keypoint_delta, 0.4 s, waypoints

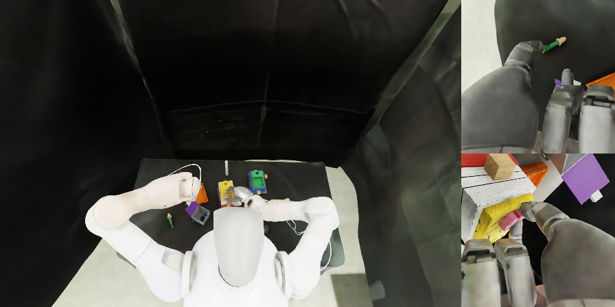R -31 1251 542, -71 70 6, -9 0 -100, 7, tips -39 -89 194, -39 -102 193, -22 -78 97, -3 -80 91, 16 -85 80. L -268 1107 468, -77 63 7, 58 65 49, 44, tips -48 71 197, -46 125 198, -25 78 97, -3 80 93, 15 86 83. Camera 1352, -1 83 56, 100 1 0

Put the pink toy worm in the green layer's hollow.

R501492500500499494501499509 L500500500502503502497497497t500500500i500500500
